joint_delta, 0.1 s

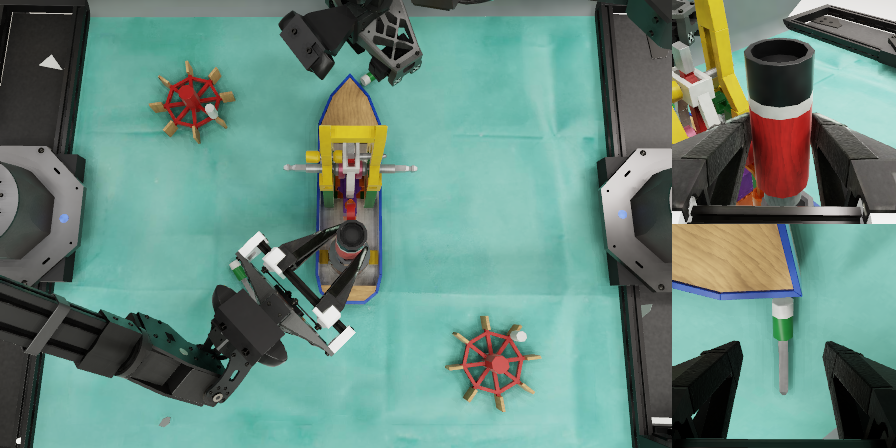R joints -28 33 -10 0 69 -63, 227 -40 63, -2 0 -100, 81 58 -2, 44. L joints -32 27 23 -80 -80 39, -57 -5 157, 70 -71 -3, -71 -70 -1, 32. Camera -133 2 687, 19 1 -98, 1 -100 -1

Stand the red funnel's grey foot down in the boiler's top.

R500500500500500500501 L501508492507491492486
